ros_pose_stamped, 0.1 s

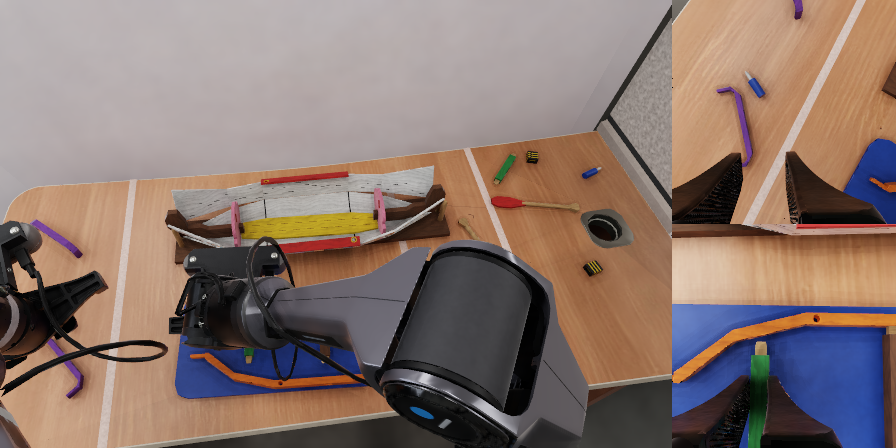R 232 94 36, 35 -1 -94, -6 -100 -1, 11. L 211 308 135, 33 15 -93, 50 -86 4, 28. Camera -31 6 646, 56 -7 -83, -12 -99 0
right_pose: {position: {x: 0.2315, y: 0.0941, z: 0.0365}, orientation: {x: 0.983, y: -0.033, z: 0.178, w: 0.002}}
right_gripper: {position: 0.0112}
left_pose: {position: {x: 0.2109, y: 0.3076, z: 0.1346}, orientation: {x: -0.948, y: -0.259, z: -0.182, w: 0.031}}
left_gripper: {position: 0.0277}

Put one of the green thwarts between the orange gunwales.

right_pose: {position: {x: 0.2305, y: 0.0938, z: 0.0268}, orientation: {x: 0.983, y: -0.026, z: 0.180, w: 0.004}}
right_gripper: {position: 0.0000}
left_pose: {position: {x: 0.2342, y: 0.3326, z: 0.1253}, orientation: {x: -0.958, y: -0.222, z: -0.165, w: 0.072}}
left_gripper: {position: 0.0283}
